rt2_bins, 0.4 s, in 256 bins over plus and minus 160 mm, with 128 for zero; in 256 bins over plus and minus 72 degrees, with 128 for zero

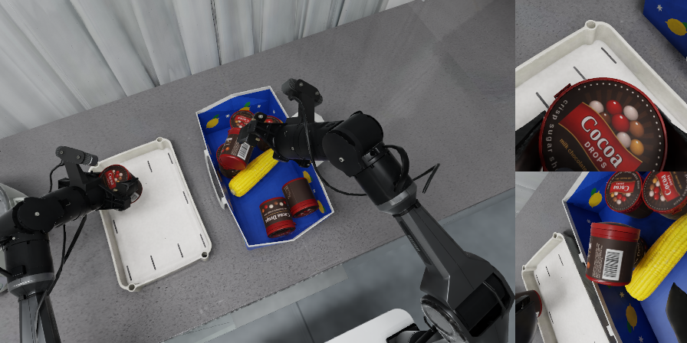R 451 -139 223, 58 31 -75, -38 -72 -59, 87. L 534 155 131, 47 -48 -74, -66 -75 7, 63. Camera 162 -7 793, 39 -15 -91, -39 -92 -1

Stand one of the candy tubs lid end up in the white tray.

0 144 140 108 114 125 114 28 129 136 123 130 128 126 122
